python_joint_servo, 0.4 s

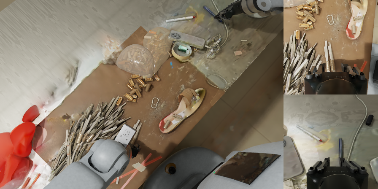R joints 35 25 -123 80 107 -10 -2, 508 -519 59, 49 4 -87, 7 -100 0, 25. L joints -13 -35 94 -120 -70 39 -8, 310 104 63, 12 -31 -94, -94 -33 0, 45. Camera 187 157 1018, 24 -19 -95, -62 -78 0
right.servo_j([0.605, 0.435, -2.152, 1.396, 1.859, -0.182, -0.033])
right.gripper.move(0.025)
left.servo_j([-0.231, -0.618, 1.641, -2.086, -1.230, 0.686, -0.132])
left.gripper.move(0.045)

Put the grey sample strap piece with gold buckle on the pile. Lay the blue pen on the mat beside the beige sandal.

right.servo_j([0.542, 0.449, -2.103, 1.325, 1.851, -0.186, -0.076])
right.gripper.move(0.026)
left.servo_j([-0.233, -0.591, 1.679, -2.101, -1.366, 0.619, -0.272])
left.gripper.move(0.046)
